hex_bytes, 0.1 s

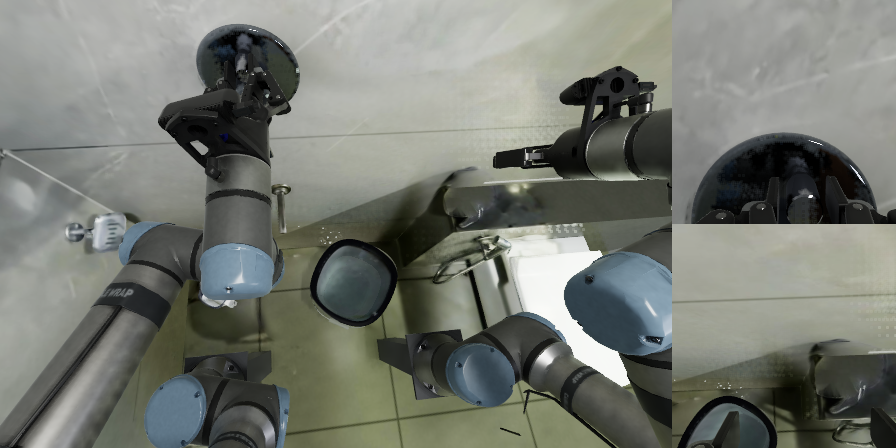R 365 429 294, -3 88 47, 100 -1 8, 88. L -119 311 355, -10 -1 100, 96 -28 9, 35. Camera 1457, 6 94 35, 100 -6 0

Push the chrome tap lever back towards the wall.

8008008008008008000007FB7FD7AF80080080097A
